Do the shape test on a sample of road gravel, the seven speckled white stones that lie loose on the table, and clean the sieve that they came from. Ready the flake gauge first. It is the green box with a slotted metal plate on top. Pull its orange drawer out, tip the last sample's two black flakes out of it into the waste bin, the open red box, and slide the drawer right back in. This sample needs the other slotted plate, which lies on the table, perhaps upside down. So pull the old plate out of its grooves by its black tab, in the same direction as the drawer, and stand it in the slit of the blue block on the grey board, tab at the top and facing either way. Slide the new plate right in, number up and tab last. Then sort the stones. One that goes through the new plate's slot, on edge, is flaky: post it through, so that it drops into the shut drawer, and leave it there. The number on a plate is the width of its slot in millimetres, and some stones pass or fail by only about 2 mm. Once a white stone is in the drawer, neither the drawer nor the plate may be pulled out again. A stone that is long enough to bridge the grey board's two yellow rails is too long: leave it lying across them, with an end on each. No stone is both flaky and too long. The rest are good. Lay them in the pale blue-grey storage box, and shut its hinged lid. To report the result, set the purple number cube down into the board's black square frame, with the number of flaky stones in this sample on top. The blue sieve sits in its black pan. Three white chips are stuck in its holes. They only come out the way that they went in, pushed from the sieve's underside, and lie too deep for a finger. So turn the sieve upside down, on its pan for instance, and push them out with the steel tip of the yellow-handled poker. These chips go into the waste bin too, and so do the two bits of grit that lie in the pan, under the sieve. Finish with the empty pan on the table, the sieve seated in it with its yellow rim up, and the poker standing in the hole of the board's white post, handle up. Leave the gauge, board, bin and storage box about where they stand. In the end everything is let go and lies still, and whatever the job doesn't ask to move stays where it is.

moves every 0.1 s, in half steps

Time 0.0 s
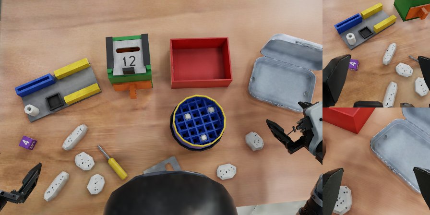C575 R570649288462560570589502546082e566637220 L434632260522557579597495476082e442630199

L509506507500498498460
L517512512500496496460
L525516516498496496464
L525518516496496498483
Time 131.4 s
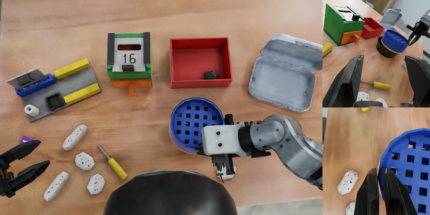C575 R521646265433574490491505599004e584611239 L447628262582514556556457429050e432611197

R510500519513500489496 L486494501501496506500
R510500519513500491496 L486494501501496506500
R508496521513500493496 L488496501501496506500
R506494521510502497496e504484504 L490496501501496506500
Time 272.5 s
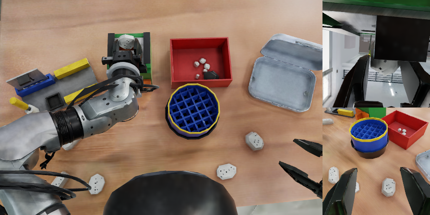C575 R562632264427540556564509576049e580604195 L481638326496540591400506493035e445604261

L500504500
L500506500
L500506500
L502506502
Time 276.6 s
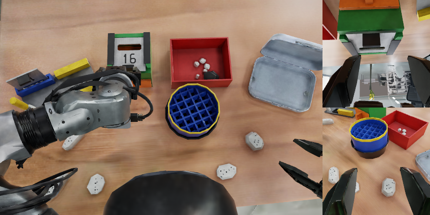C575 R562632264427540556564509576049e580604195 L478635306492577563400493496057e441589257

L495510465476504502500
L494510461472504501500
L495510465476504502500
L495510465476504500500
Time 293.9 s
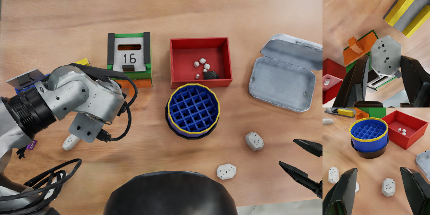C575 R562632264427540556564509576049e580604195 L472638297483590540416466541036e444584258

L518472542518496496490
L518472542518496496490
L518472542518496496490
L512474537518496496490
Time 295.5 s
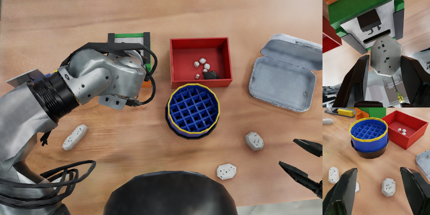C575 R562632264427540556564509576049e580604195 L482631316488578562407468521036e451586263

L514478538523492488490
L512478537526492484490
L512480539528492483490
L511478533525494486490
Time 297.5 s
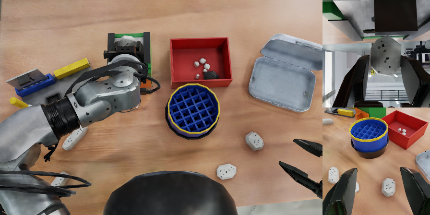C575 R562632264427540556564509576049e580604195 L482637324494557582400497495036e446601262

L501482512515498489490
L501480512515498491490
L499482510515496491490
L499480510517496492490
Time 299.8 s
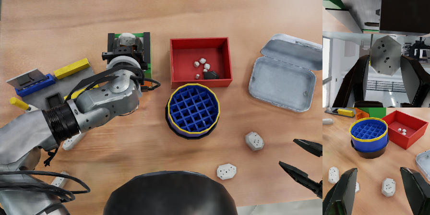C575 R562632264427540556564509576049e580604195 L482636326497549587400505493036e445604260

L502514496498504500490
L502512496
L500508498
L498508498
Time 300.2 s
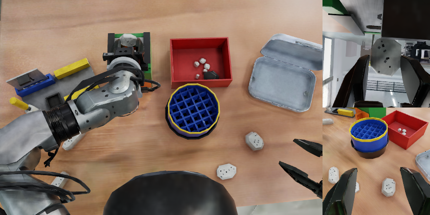C575 R562632264427540556564509576049e580604195 L483637326498549587400505495036e445604260

L498508498
L498508498
L498506498
L498504498
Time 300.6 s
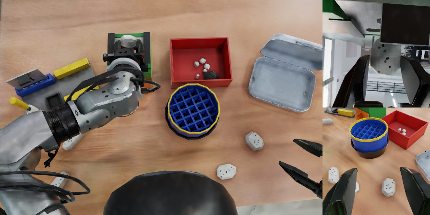C575 R562632264427540556564509576049e580604195 L482638326498549587400505495036e445605260

hold
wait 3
L502502500
L502506500
L502508500498502500490
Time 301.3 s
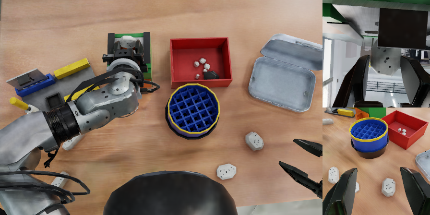C575 R562632264427540556564509576049e580604195 L482638325498549587400505495036e445605260

L502508500
L502508500
L502510500
L502510500
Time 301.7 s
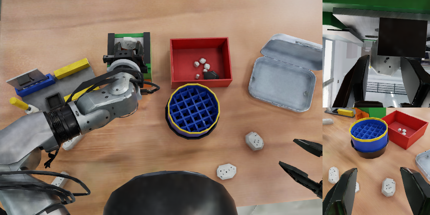C575 R562632264427540556564509576049e580604195 L482640325499550587400505495036e445605260

L502508502
L502508502
L502508502
L502506502
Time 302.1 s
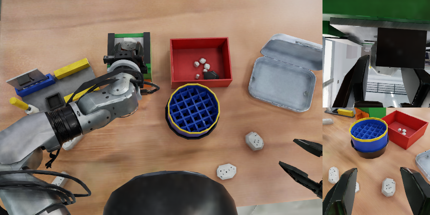C575 R562632264427540556564509576049e580604195 L482641326498550587400505495036e445606260

L502506502
L504506502
L502508502
L502508502
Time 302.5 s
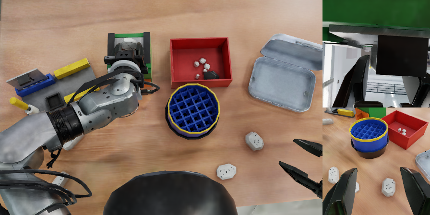C575 R562632264427540556564509576049e580604195 L482642326499550587400505495036e445607260

L502508502
L504506502
L502502502
hold
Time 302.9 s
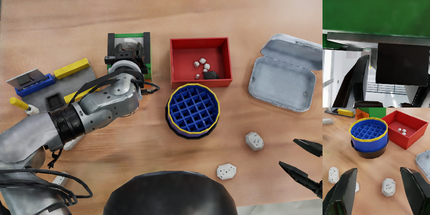C575 R562632264427540556564509576049e580604195 L482643326499550587400505495036e446607261

hold
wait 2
L500500500500500500514
L500500500500500500512
L501486492500500500510
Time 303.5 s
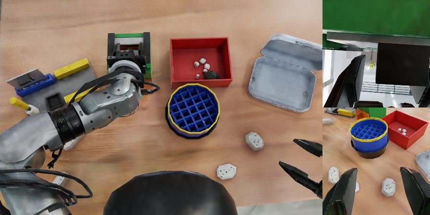C575 R562632264427540556564509576049e580604195 L482643326499550587400505495046e445607260

L502472482
L498472474499496494500
L497480470497490488500
L495486467498486482500
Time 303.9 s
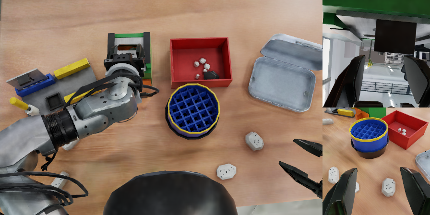C575 R562632264427540556564509576049e580604195 L482639322497550587401508492046e443606259

L497490472498488484500
L493494473498486482500
L491498471498482480500
L489502469498480476500
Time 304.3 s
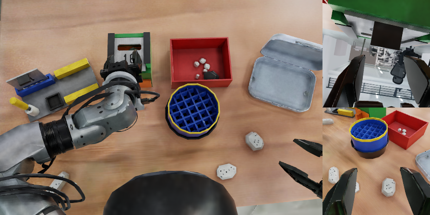C575 R562632264427540556564509576049e580604195 L480639317494552585403518482046e441607257

L489502469498480476500
L487500471498478476500
L487498471498478476500
L487500471498478476500
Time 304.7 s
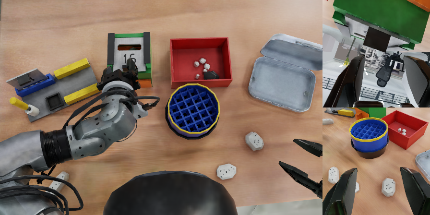C575 R562632264427540556564509576049e580604195 L477639312491555583410531469046e440610255

L485500470498480476500
L485502470496480476500
L483502472496480476500
L483504472494480475500
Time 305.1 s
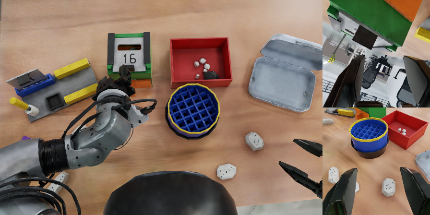C575 R562632264427540556564509576049e580604195 L474640307488558580420542458046e438612252

L483504472494480477500
L483504470494480477500
L483508470492478477500
L483506472492480477500
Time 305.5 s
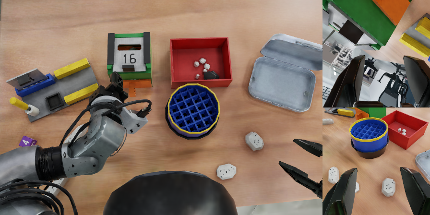C575 R562632264427540556564509576049e580604195 L471642303486563576432550446046e437614249

L482506474492480477500
L481508472490478477500
L481512472488478479500
L481512472488478479500e491488493
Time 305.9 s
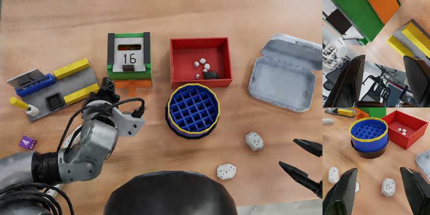C575 R562632264427540556564509576049e580604195 L468642299485568571446555436046e435614247

L479512472486478479500e489484493
L479516472486480481500
L481520470484480480500
L479516472486478479500
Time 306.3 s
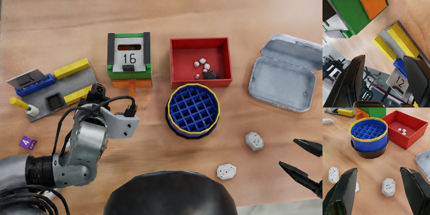C575 R562632264427540556564509576049e580604195 L464644295484575564462555426046e434612246

L480512474486478481500
L480512474486478481500
L480514474486478481500
L479516472486478481500e489486485
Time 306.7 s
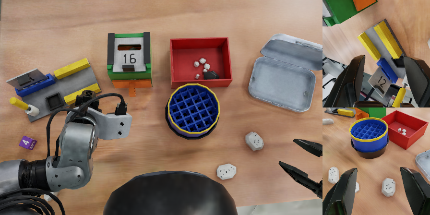C575 R562632264427540556564509576049e580604195 L460646291485581556479553418046e432612243

L480512474488478481500e489486485
L479514470486478481500
L481518470486478481500
L481514472488478481500
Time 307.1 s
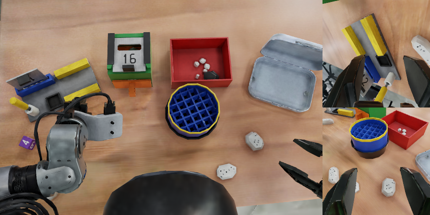C575 R562632264427540556564509576049e580604195 L456648287487586548496548413046e430610240

L482510474490478481500
L478510474490478483500
L480508474492478483500
L480508474494478483500
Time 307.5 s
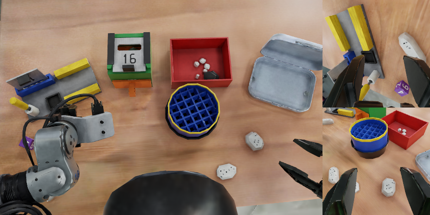C575 R562632264427540556564509576049e580604195 L452650282490590541513543410046e429611235

L482508474494478481500
L488504481497484488500
L490502483497486488500
L488506477497484486500
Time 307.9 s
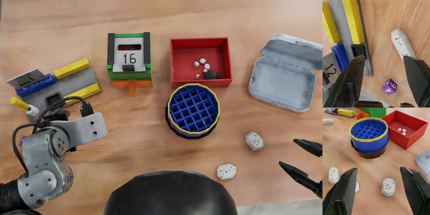C575 R562632264427540556564509576049e580604195 L450652278493592538527538412046e428613231

L485510470496482482500
L490504481499486486500
L492500483501488486500
L490504479499486486500
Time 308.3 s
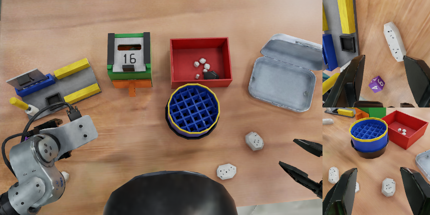C575 R562632264427540556564509576049e580604195 L447653274498593536540534415046e428615224

L489510471498484482500
L492504477499488486500
L490504475499488486500
L491504473500488484500
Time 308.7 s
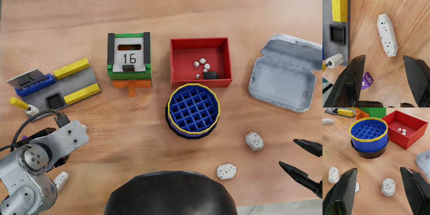C575 R562632264427540556564509576049e580604195 L445655270503593536552529419046e429618216

L491508469500486482500
L491506473502488484500
L491508471501488486500
L493508467500490484500
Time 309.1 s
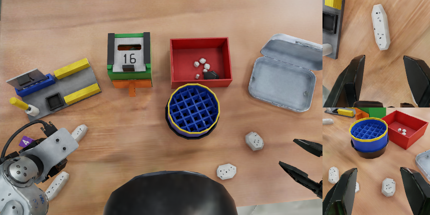C575 R562632264427540556564509576049e580604195 L443656265509592537562524425046e432622208

L493508465500490482500
L493508467500490482500
L493510465500490482500e523498450
L495510465500492482500e523494450
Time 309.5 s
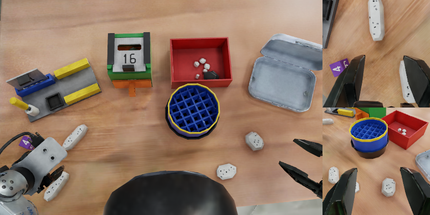C575 R562632264427540556564509576049e580604195 L441657260516590540570518431046e437625200

L497510464502492482500
L497508468504492480500
L498506474501496486500
L500506474499498488500
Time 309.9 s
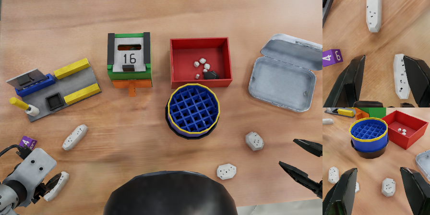C575 R562632264427540556564509576049e580604195 L439658256521587544576513436046e442625194

L503508470499498488500e515484469
L501510466500496484500e517482465
L503508472501496486500
L502506476501496486500
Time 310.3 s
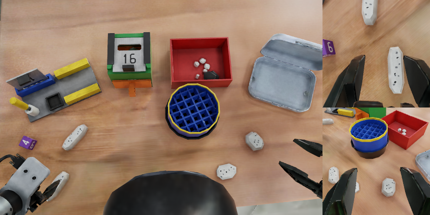C575 R562632264427540556564509576049e580604195 L439660252526585546579508440046e444624190

L504506476499498488500
L504506476499498490500
L504506478499498490500
L504506478499498490500e506482482
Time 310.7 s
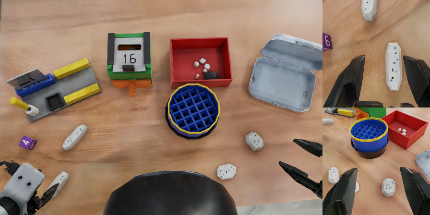C575 R562632264427540556564509576049e580604195 L438660250529583548581505442046e447624188

L504504478497500490500e502478482
L506504478499500492500
L506502484499500492500
L506504482499498492500
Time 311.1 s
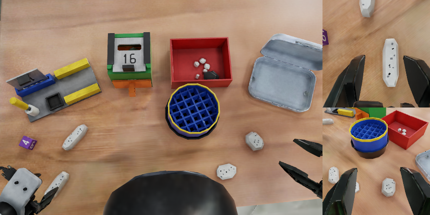C575 R562632264427540556564509576049e580604195 L438661248531581549582503444046e447623186

L506504482497500492500
L506504480499500494500
L504504480499500494500
L506504480499498492500e501482486
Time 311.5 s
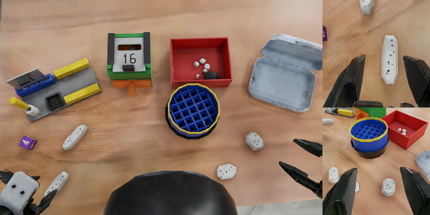C575 R562632264427540556564509576049e580604195 L437661247532580551583501445046e448623185

L506504482497500492500e499480488
L506502482497500492500
L507502485499500492500
L506504482499500494500
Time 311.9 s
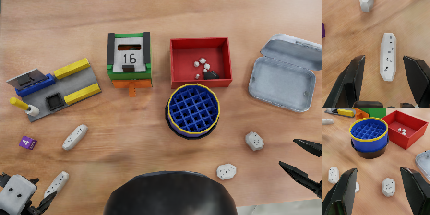C575 R562632264427540556564509576049e580604195 L437661246534579551584499446046e448621184

L506504482499498494500
L506502484497500494500
L507500485496500496500
L507500487
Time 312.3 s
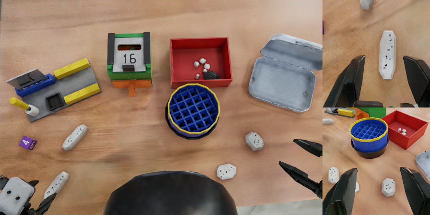C575 R562632264427540556564509576049e580604195 L437662245535578552585498447046e449621184

L507500489
L507500491
L507500491
L507500493
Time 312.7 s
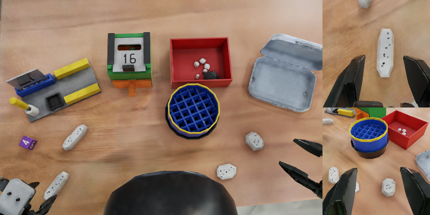C575 R562632264427540556564509576049e580604195 L437662244535578551585497447046e449621183

L504500496
hold
hold
hold
L504512502
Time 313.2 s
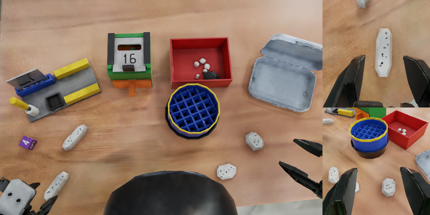C575 R562632264427540556564509576049e580604195 L438662243536578551584496447046e449621183

L508522505
L507532507500498500500
L506536505
L505536507498496502500
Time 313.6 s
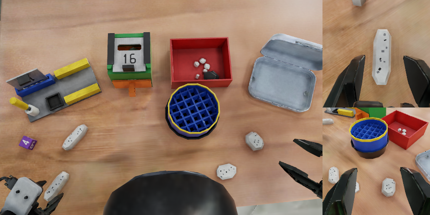C575 R562632264427540556564509576049e580604195 L439666245536578551585495447046e450622184

L504526504
L504524504
L502526504
L502524504
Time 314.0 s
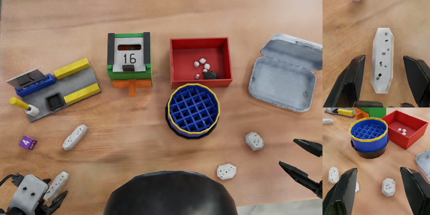C575 R562632264427540556564509576049e580604195 L440670246536578551585495448046e450624185

L500522504
L500520504
L500518500498498500460
L499516494496496500460
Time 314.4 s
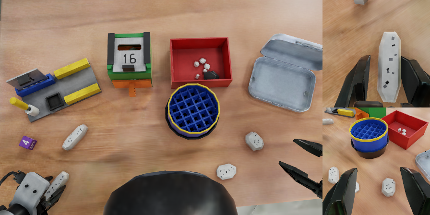C575 R562632264427540556564509576049e580604195 L440671248534577554585500447029e450625186

L503514490494498497467
L501512488492496497478
L503512488492496497477
L503512488492496497477
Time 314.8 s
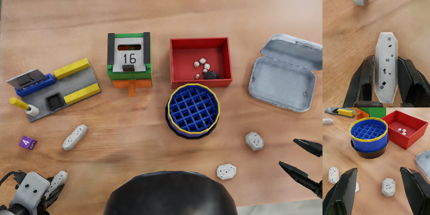C575 R562632264427540556564509576049e580604195 L440671248534577554585500447024e450625186

L503498488492496497490
L503486488492498497490
L503464488494498495490
L498444496
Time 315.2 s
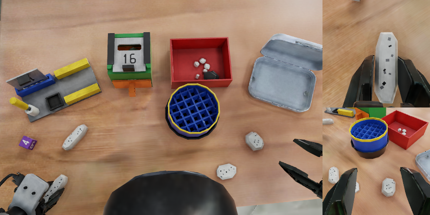C575 R562632264427540556564509576049e580604195 L440668246535579551585495448024e450624185

L500454504
L500476504
L498492504
L498496502
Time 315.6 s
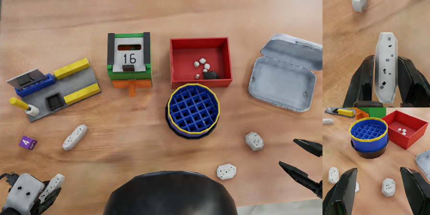C575 R562632264427540556564509576049e580604195 L440664246535578551585495448024e450622184

hold
hold
hold
hold
L501498512504492502490
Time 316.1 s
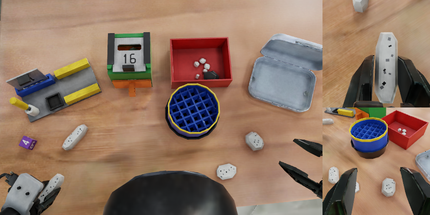C575 R562632264427540556564509576049e580604195 L440664246535578552586496449024e450623184

L500494524506484503490
L501492532508476503490
L501492532508474503490
L503494530510472503490
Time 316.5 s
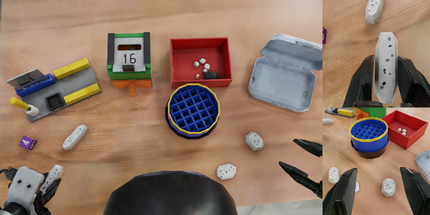C575 R562632264427540556564509576049e580604195 L440662252526576560592500460024e451625185

L502496520506482503490
L502496522506482503490
L500494526506480503490
L503492532510474503490
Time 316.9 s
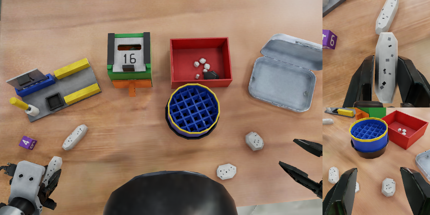C575 R562632264427540556564509576049e580604195 L440661257517573566596503472024e453629187

L502498520506482503490
L502498520506482503490
L500496526506478503490
L501492532510474503490
